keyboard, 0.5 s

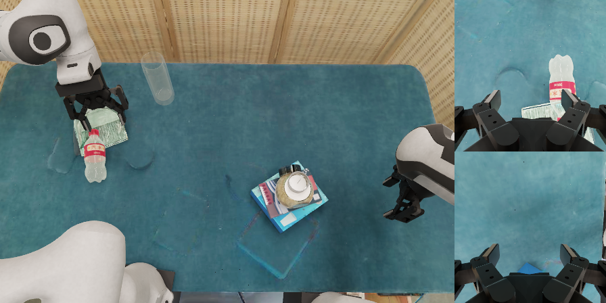R 400 748 167, -20 97 -15, -25 -20 -95, 80. L -313 734 361, 11 86 -50, -97 -1 -23, 80. Camera 871, 1 93 36, 100 -1 0

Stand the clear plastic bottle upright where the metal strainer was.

L> a43 f34 k2
